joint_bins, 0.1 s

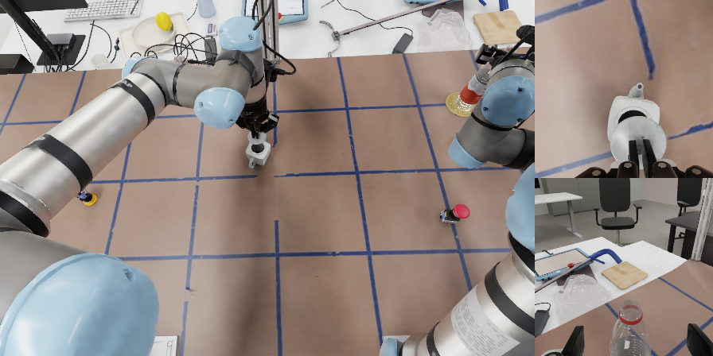R joints 68 -61 107 -204 -103 6, 732 -590 262, 75 -55 -37, -59 -81 -1, 87. L joints -107 -121 -80 -70 90 -1, 616 46 143, 0 0 -100, -29 -96 0, 8. Camera 179 -16 810, 41 4 -91, -1 -100 -5

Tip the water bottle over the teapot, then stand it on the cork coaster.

128 128 128 128 128 128 254 128 127 127 130 128 128 1
